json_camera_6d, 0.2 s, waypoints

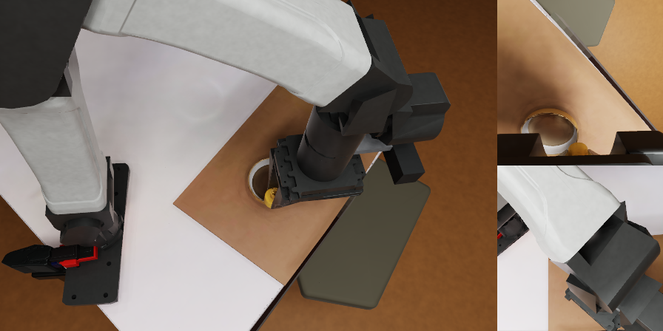R 35 40 531, -6 46 89, 16 88 -45, 21. Camera 536, 1 -45 -89
{"arm": {"position": [0.035, 0.040, 0.531], "rotation": [0.985, -0.115, 0.128, 0.161, 0.880, -0.447], "gripper": 0.021}}

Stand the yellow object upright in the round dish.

{"arm": {"position": [0.035, 0.010, 0.544], "rotation": [0.964, -0.227, 0.142, 0.267, 0.860, -0.436], "gripper": 0.001}}
